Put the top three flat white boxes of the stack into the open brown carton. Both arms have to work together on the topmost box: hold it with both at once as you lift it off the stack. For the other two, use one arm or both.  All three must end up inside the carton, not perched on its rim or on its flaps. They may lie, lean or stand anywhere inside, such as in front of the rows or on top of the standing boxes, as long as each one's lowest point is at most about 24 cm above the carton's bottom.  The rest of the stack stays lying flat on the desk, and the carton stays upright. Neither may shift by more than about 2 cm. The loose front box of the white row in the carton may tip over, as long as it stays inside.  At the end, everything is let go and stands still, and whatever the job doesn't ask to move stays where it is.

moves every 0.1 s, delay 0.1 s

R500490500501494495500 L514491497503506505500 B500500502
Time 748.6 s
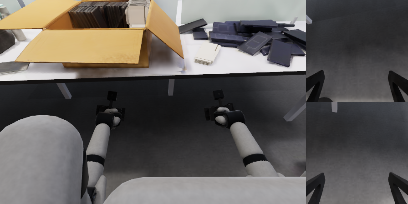C546 R582657382511565575598480503089e575605264 L443657382485564575598522501089e456605264

R501482500502488489500 L529484494505513509500
R502478499502485486491 L536481492507516512493
R504481497501485486492 L531484489506515513493
R504480498501485486491 L530483489506515513492
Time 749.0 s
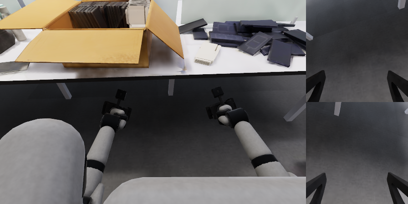C546 R582650383508561579593466517083e582603262 L454650381490557582594533488084e453606259

R503479499501485486500 L533480491507515513500e491500485
R502478499501485486493 L532481491507515513494e493499487
R502477500502484486500 L535483490506516512500
R502477500502484486493 L537484490506517512493
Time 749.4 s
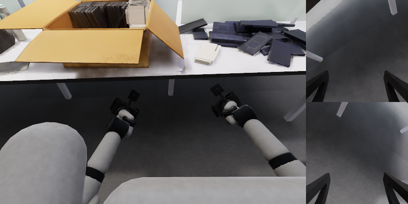C546 R582641382504559581580449533074e593598260 L467641378497547588582552476076e449605255

R502478499502484486500 L535482491506516512495
R500478499502484487493 L535481491506516512493
R501478500502484486500 L534476494507516513500
R501478500502484486494 L534476495507516513494
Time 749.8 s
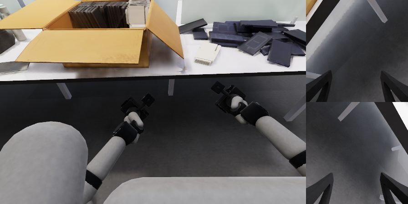C546 R583630382496555583558433547063e604588259 L483633374510539592564568464065e443602254

R501477499502484486500 L535478494507516513500e490491506
R501478499501485486493 L535478493507517512494e490490507
R501479499501485486495 L536479492506517512500
R500478499501484486493 L535479492506516513493
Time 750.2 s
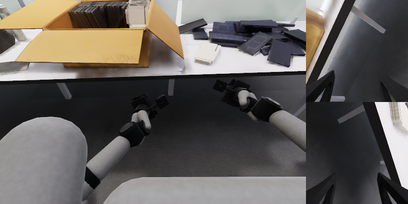C546 R583621383491554584537424553056e611579259 L495626372522533592546580460059e440599257

R501478498501484486500 L535478494507516513500
R501478500501484486493 L534478494507516513494
R501479502502485486500 L534479493507516513500
R501478515502488488492 L534479493507516513494
